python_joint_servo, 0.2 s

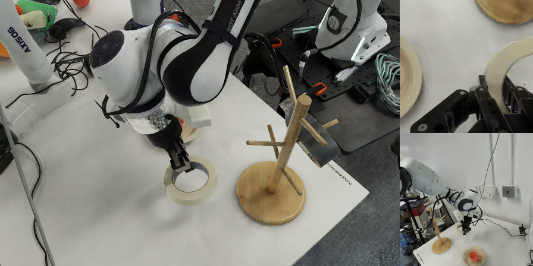R joints 3 38 9 -97 11 121 17, 593 173 101, -27 21 -94, 24 96 14, 23. Camera 761 551 823, -26 -50 -83, -88 47 0
arm.servo_j([0.060, 0.660, 0.153, -1.691, 0.199, 2.115, 0.298])
arm.gripper.move(0.023)

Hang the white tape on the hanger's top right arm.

arm.servo_j([-0.045, 0.433, 0.186, -1.940, 0.335, 2.116, 0.248])
arm.gripper.move(0.000)
